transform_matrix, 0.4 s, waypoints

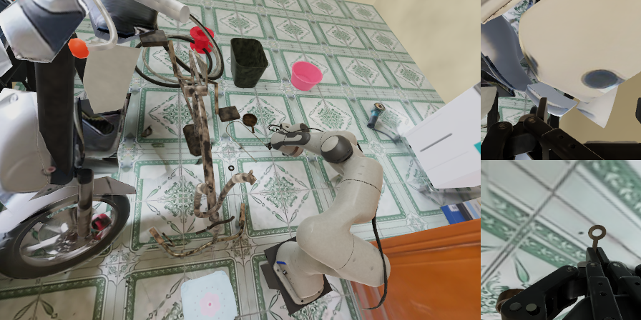R 646 -661 87, 34 17 -92, -43 90 1, 4. L 357 734 829, 46 -1 -89, 3 100 0, 87. Camera 81 -3 1218, 39 -34 -86, -37 -91 19
right matrix: -0.834 -0.432 0.342 0.646 -0.397 0.902 0.170 -0.661 -0.382 0.006 -0.924 0.087; gripper: 0.004
left matrix: -0.887 0.034 0.460 0.357 0.030 0.999 -0.015 0.734 -0.460 0.001 -0.888 0.829; gripper: 0.087

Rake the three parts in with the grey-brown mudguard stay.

right matrix: -0.916 0.095 0.391 0.684 0.088 0.995 -0.036 -0.665 -0.392 0.002 -0.920 0.088; gripper: 0.000
